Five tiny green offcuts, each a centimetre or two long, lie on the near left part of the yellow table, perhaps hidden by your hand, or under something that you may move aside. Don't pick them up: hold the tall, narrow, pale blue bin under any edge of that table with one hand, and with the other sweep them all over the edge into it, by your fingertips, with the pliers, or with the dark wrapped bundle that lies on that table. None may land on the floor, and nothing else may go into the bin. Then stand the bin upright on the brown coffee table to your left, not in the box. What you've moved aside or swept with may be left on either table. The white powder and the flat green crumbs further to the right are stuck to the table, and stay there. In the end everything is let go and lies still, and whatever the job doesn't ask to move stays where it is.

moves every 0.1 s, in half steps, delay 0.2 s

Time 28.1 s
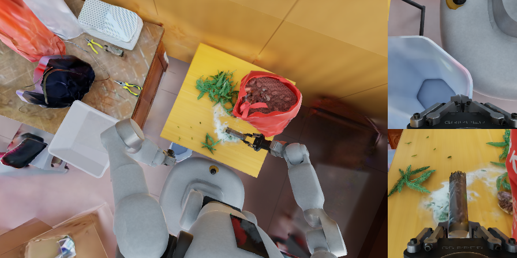C586 R566802263435571528540501592029e616702165 L474841230526596490466500406002e441679258

L505500506
L502500506
hold
hold
hold
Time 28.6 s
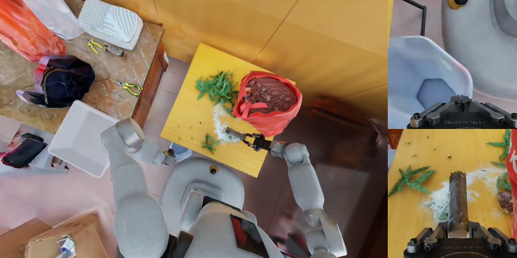C586 R566802263435571528540501591029e616702165 L474841231526596491466501406002e442679258

hold
R473504514500504500490
R447506529500508500490
R431506530498508501490
R432508529498508501490
R435508530500508500490
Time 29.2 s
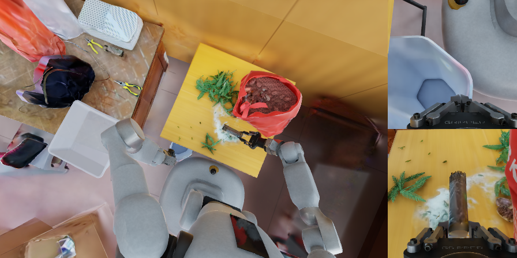C586 R560803267437571531544501590029e613704166 L474841231526596491466501406002e442679258

R434510528500506500490
R433510526500506500490
R434510528499508498490
R435508530500508500490
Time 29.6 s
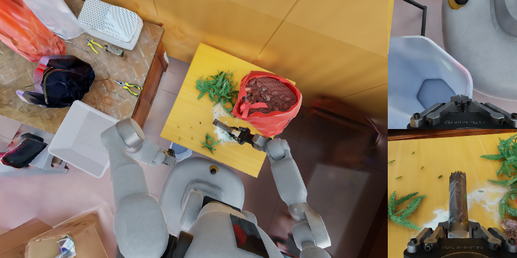C586 R547804274438571535550501587029e605706170 L474841231526596491466501406002e442679258

R433510526498506501490e469504529
R435514527497506500490e471502535
R441510530500506497490
R441518530
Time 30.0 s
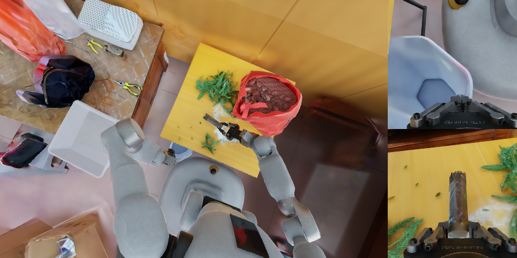C586 R534806280440571538555501584029e597708175 L474841231526596491466501406002e442679258

R440528526500502500490
R464522516
R471528514e483490544
R468540521e487478571
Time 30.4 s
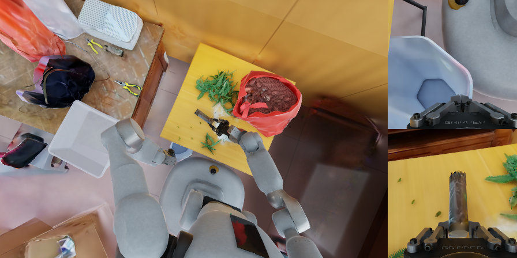C586 R522809286441570540558501582029e588708182 L474841231526596491466501406002e442679258

R473532510
R496522495
R495514469498496497490
R479506451499494498490
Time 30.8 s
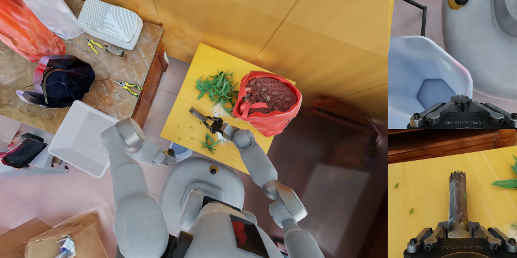C586 R516814289441570540558501582029e586706191 L474841231526596491466501406002e442679258

R469504436500492500490
R469504436500492500490e523508466
R471502439502492499490e525504472
R470502438500490497490
